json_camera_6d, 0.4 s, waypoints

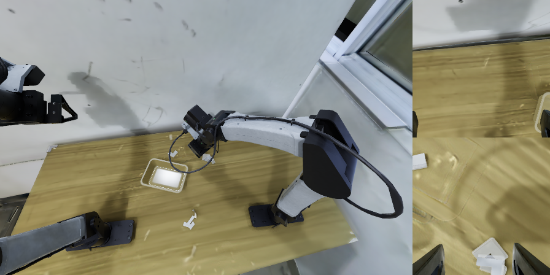R -31 43 622, -28 31 91, 69 -59 41, 56. L -407 -55 378, -9 9 99, 99 -7 9, 98. Camera 623, 5 -54 -84
{"right": {"position": [-0.031, 0.043, 0.622], "rotation": [-0.670, -0.740, 0.052, 0.689, -0.594, 0.415], "gripper": 0.056}, "left": {"position": [-0.407, -0.055, 0.378], "rotation": [-0.074, -0.994, 0.079, 0.993, -0.067, 0.093], "gripper": 0.098}}

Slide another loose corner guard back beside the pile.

{"right": {"position": [-0.022, 0.054, 0.631], "rotation": [-0.801, -0.598, -0.003, 0.526, -0.707, 0.473], "gripper": 0.056}, "left": {"position": [-0.407, -0.056, 0.378], "rotation": [-0.074, -0.994, 0.078, 0.993, -0.067, 0.092], "gripper": 0.098}}
